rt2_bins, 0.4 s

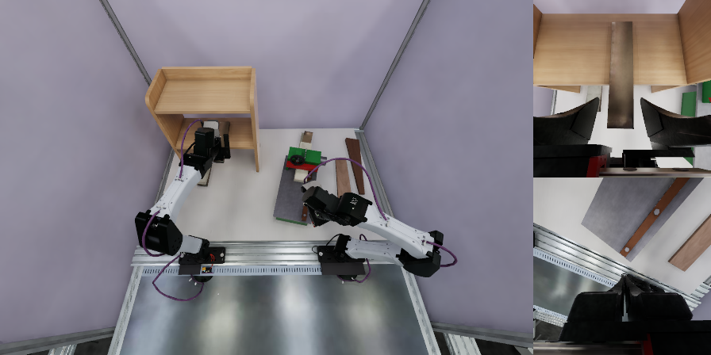R 103 -161 193, 42 23 -88, 44 -90 -3, 0. L 404 231 250, 86 -2 -52, -2 -100 0, 79. Camera -180 11 964, 52 1 -85, -1 -100 -1

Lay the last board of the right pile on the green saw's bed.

0 128 128 128 128 128 128 255 127 128 127 128 129 128 51
